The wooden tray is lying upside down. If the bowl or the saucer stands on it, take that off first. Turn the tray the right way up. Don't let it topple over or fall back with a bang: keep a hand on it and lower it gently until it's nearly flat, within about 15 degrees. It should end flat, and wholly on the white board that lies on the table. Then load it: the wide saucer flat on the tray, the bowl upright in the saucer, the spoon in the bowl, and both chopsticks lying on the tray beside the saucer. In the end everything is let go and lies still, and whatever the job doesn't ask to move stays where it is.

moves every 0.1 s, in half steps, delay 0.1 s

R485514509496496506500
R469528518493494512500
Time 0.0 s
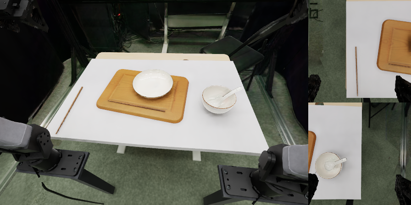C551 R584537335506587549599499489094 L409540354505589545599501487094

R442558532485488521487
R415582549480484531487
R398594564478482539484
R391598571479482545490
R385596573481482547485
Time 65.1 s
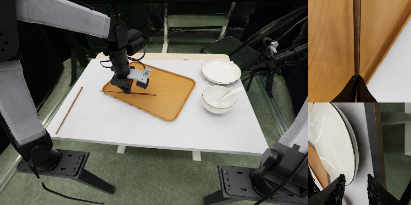C551 R596605375434571525566571474029 L466606349498600496480496402004

L546528477506558494497
L522538493506536494497
L510538505504520496497
L507534510504510496497
L507532512504506498497
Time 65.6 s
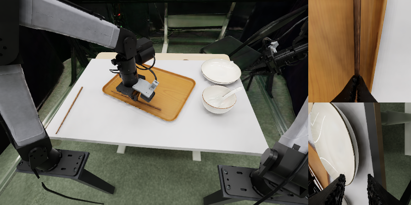C551 R596605375434571525566571474029 L473610344500600498453498412004

L503526508
L501518508
L500510506502504500514
L500508504500504502510
L498508504500504502507
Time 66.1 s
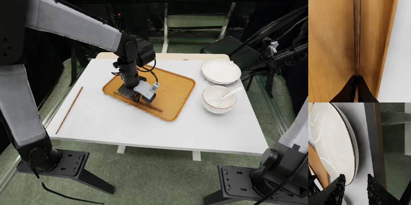C551 R596605375434571525566571474029 L474613345501600499452500412010

L498508504
L498506504
L498504504
L498502504
L498500504
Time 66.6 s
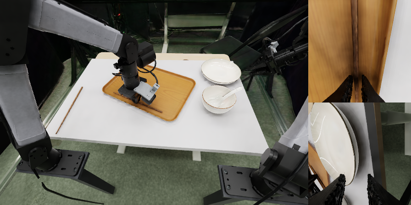C551 R596605375434571525566571474029 L474614344500600499451499413014

L498478504
L498454502
L490412501500492502500
L480374499500484502500
L442390492500456500500
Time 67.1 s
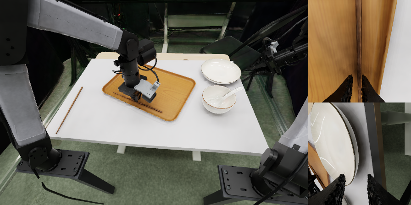C551 R596605375434571525566571474029 L475610345500600499451499413014

L407416486500430500500
L379454478498410504500
L374480472494402506500
L381488473496400504500
L387486479498400502500
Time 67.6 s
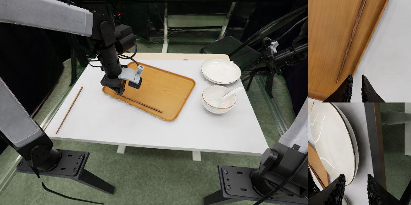C551 R596605375434571525566571474029 L458601345501600499490499401014

L391482485502398500500
L397482487504400500500
L397484487504400500505
L399486488504400500505
L396488489506400500500
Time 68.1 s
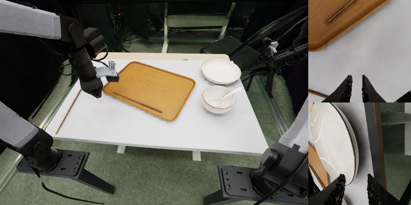C551 R596605375434571525566571474029 L436601343500600498549498413016

L399488488506400500500
L401488488506402500500
L400488492506402500500
L404500492506406500500
L408510490506410500500
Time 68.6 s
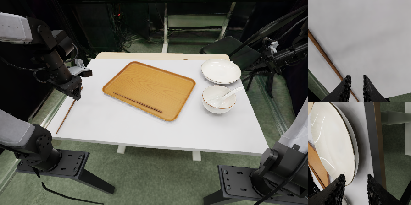C551 R596605375434571525566571474029 L414602341500600498591499458018

L438526494506434502500
L464536502508456502500
L485528509510476503500
L491516511508486502500
L493502512508490502500
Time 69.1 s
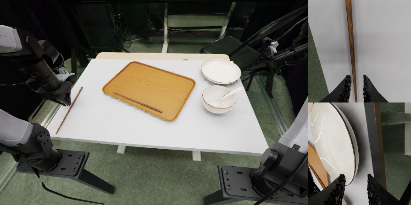C551 R596605375434571525566571474029 L404608338501600497599499489018

L493498510506490502500
L496498506504492502500
L496498504504492502500
L496498502502494500500
L498498500
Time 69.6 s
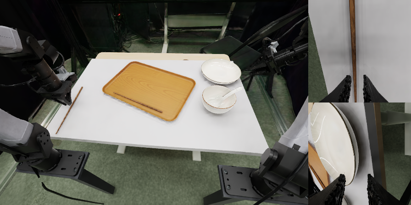C551 R596605375434571525566571474029 L404608340500600500600500492018

hold
hold
hold
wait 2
R486512505 L498514500
R471524508 L496530502
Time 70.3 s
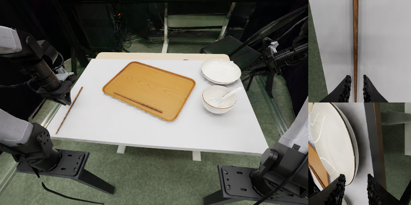C551 R596605375434571525566571474029 L404608340500600500600500493018

R465534512 L494538502
R459532521 L496538504
R468520528506502496500 L496530508
R478512529508504497500 L498524508
R490500525508504497500 L498520506
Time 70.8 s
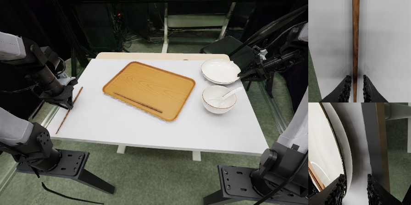C551 R589613374433571522565571472029 L403613339501600500600499494018

R497500520506504496500 L498520502
R497500516504502498492 L498522500
R495500514504500498492 L498522500
R495498512504500498489 L498520500
R493498510502500498493 L498520500
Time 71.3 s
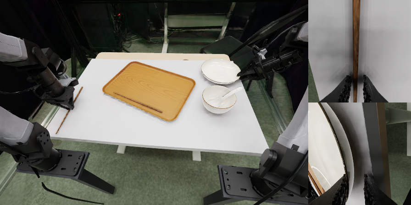C551 R589613376434571525566570473020 L403615339500600501600500494018

R494498508502500500490 L498520500498502500494
R498500506502500500493 L498520500498502500494
R500500502500502500489 L500520500498502500493
R504502500500502498493 L502520500
R504502500500500498494 L502522498498504500495
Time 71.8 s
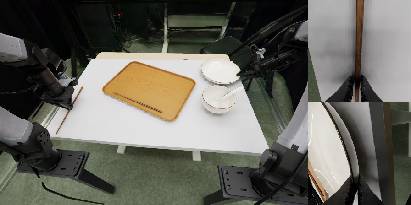C551 R588612377434570526565571473007 L403615340499600501600501495011

R504502500502498498494 L502522498
R504502500502498498494 L502522496496504500492
R504502500 L502522496496502498495
R504502500 L502522496
L504522496496504498500
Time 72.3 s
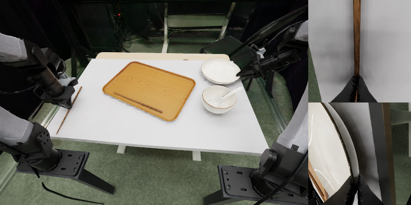C551 R588612377434570526565571473007 L402615340499600502600501495004

L504510496496504498500
L504498496496504498497
L502476496
L504454496
L502438498
L502430500
L504450494
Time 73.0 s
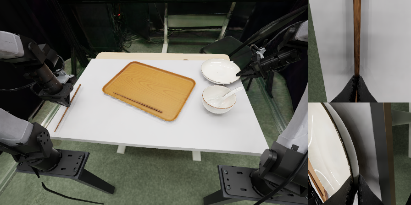C551 R588612377434570526565571474007 L402610341499600503600501495004

L505470488492502498497
L507484486492502498497
L504486492494504498497
L504486496
L504486498
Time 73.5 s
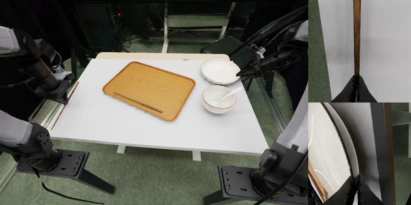C551 R588612377434570526565571474007 L402607340499600502600501495004

L504488498
L502492498
L502496498
L502498500
L504498502
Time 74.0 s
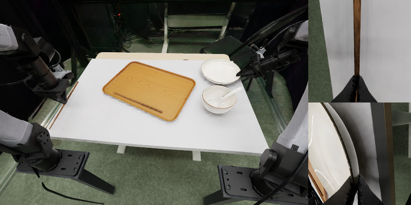C551 R588612377434570526565571474007 L402605340499600500600501494004

hold
hold
R500488500 L516498505502512500497
R500476500 L530498506502522500497
R498452500 L556498509500542500497
